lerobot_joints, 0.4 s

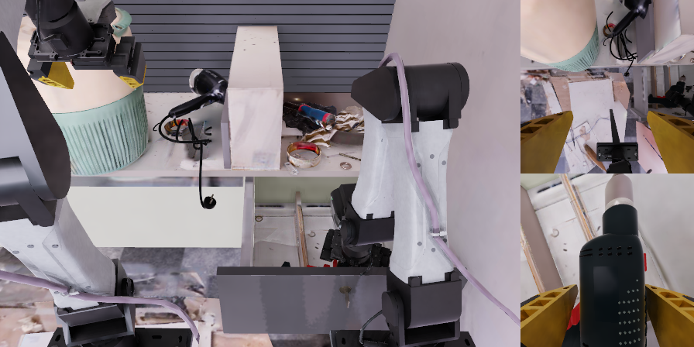R joints 9 121 22 33 15 28, 275 -206 -116, 44 -19 -88, -37 -93 2, 83. L joints 13 77 97 -83 7 12, 278 253 307, 47 -2 -88, -1 -100 1, 94. Camera -253 -2 544, 79 1 -62, 1 -100 0
{"right_j1.pos": 9.4, "right_j2.pos": 120.5, "right_j3.pos": 21.5, "right_j4.pos": 33.4, "right_j5.pos": 15.3, "right_j6.pos": 27.6, "right_grip.pos": 88, "left_j1.pos": 12.8, "left_j2.pos": 76.8, "left_j3.pos": 96.6, "left_j4.pos": -82.7, "left_j5.pos": 7.4, "left_j6.pos": 11.7, "left_grip.pos": 100}

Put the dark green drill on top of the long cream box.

{"right_j1.pos": 8.7, "right_j2.pos": 105.2, "right_j3.pos": 25.1, "right_j4.pos": 16.4, "right_j5.pos": 16.8, "right_j6.pos": 27.5, "right_grip.pos": 44, "left_j1.pos": 12.8, "left_j2.pos": 76.8, "left_j3.pos": 96.6, "left_j4.pos": -82.7, "left_j5.pos": 7.4, "left_j6.pos": 11.7, "left_grip.pos": 100}
